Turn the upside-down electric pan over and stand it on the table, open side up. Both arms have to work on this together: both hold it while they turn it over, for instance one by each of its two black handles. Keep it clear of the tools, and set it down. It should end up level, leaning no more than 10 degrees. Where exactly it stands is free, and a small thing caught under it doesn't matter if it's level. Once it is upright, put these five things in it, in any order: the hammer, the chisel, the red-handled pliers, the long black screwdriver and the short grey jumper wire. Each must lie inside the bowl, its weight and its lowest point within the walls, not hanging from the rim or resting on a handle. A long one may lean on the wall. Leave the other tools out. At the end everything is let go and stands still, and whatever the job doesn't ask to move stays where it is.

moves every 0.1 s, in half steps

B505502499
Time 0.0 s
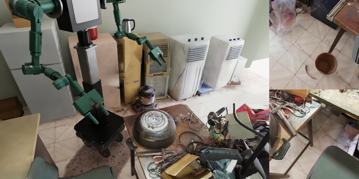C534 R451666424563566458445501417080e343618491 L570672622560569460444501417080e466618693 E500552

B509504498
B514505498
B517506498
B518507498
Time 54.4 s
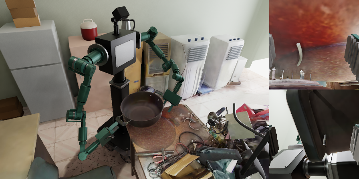C534 R465718461570475567500594535066e402697465 L564742528454581464561499421065e588670623 E500552

L425518485484502519500e439558511
L468512496494500509500e473526507
L490504500
hold
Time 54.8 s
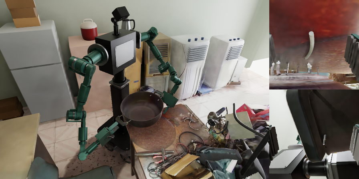C534 R465718461570475567500594535066e402697465 L556745527449576461561500421065e580676624 E500552

hold
hold
L495504496500500500460
L490506493500500500460
L489506491500500500462
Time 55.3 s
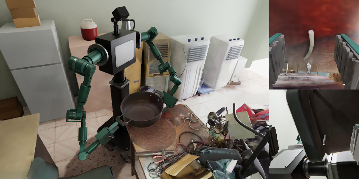C534 R465718461570475567500594535066e402697465 L555745526449576460561500421039e580676623 E500552

L490506493500500500473
L491506494500502500484
L491506494502502499494
L493504493
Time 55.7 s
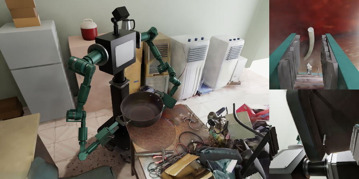C534 R465718461570475567500594535066e402697465 L553746524448576461560500420019e578676621 E500552

L493504493
L495506496
L493504497
L494504495
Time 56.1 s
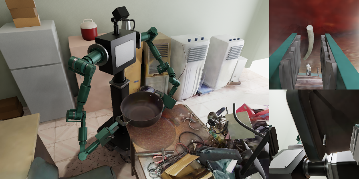C534 R465718461570475567500594535066e402697465 L552747523449576461561500420018e577676620 E500552

L494504495
L493504497
L495504496
L495504496
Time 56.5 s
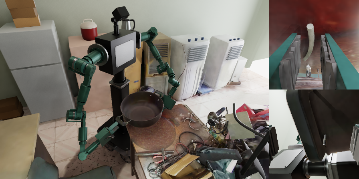C534 R465718461570475567500594535066e402697465 L551748523449576461561501421018e576676619 E500552

L496504498
L496506498
L496508498
L497504500
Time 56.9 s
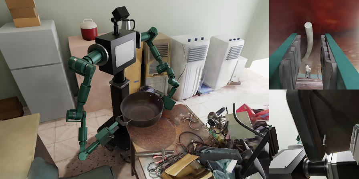C534 R465718461570475567500594535066e402697465 L550748522449576461561500421018e575676618 E500552

L500502500
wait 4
L502500499499502498495
L500502500499502498495
L500502500500500500492
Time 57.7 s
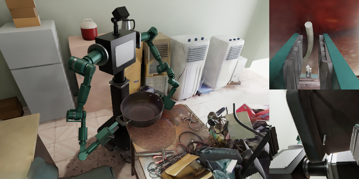C534 R466718461570475567500594535066e402697465 L550748522448576461560500420013e575676618 E500552

L500502500500500500492
L500502500500500500494
L502502499500500500495
L500502500500500500495
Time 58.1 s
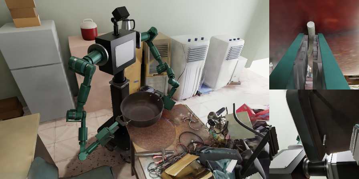C534 R466718461570475567500594535066e402697465 L550748522448576461560500420006e575676618 E500552

L500500500500500500495
L500502500500500500495
L508498504500500500505
L514494510
L514492510
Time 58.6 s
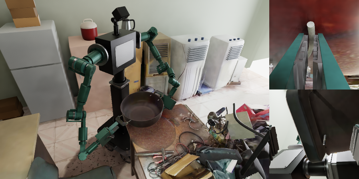C534 R466718461570475567500594535066e402697465 L552748523449576461560499420006e576676619 E500552

L513492508
L512494506
L512494506
L509494506
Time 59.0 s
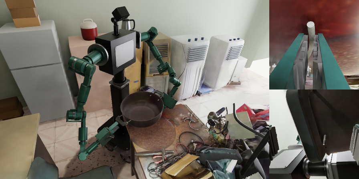C534 R466718461570475567500594535066e402697465 L554747524449577461560499420006e578676621 E500552

L508496504
L508496504
L506496505
L505496504
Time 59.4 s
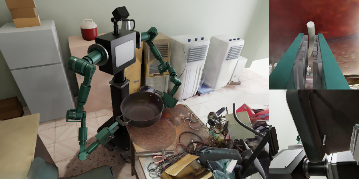C534 R466718461570475567500594535066e402697465 L556746525449577461560499420006e579676622 E500552

L505496504
L505496504
L507496503
L507496503
